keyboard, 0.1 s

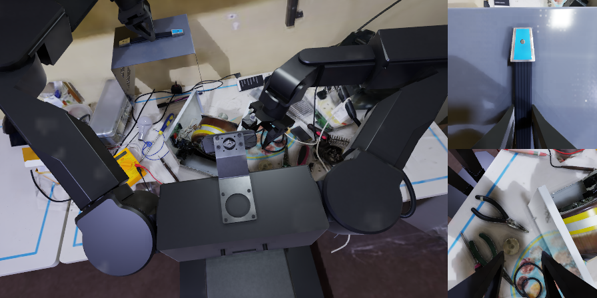R 42 530 364, -37 90 -23, -66 -8 75, 44. L -235 367 619, 23 97 5, 19 0 -98, 18. Base. Camera 697, -8 84 54, 100 9 0

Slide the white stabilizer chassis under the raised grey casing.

R> a5 q1 j1 L> x18
